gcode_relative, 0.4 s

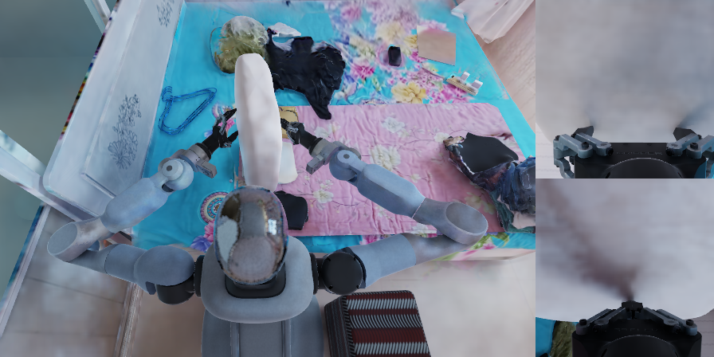R 545 -69 438, 70 72 -1, 1 0 100, 0. L 536 63 447, 78 -62 -4, -6 -1 -100, 103. Camera -148 -27 1231, 49 -1 -87, -2 -100 0

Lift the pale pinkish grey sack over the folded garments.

T1 G91 G1 X0.8 Y45.9 Z-0.3 A-0.2 B0.3 C2.3 S0.0
T2 G91 G1 X-0.2 Y46.7 Z-0.8 A0.2 B-0.1 C3.4 S103.4
